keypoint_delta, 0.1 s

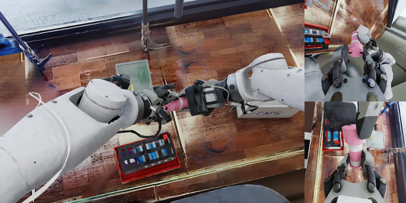R 90 704 287, -78 63 -1, -21 -25 94, 33. L 47 651 262, 60 72 34, 44 -66 61, 41. Camera 898, 0 92 38, 100 0 0

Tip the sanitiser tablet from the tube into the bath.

R500500500493492530506508468 L498500500477529478525470520
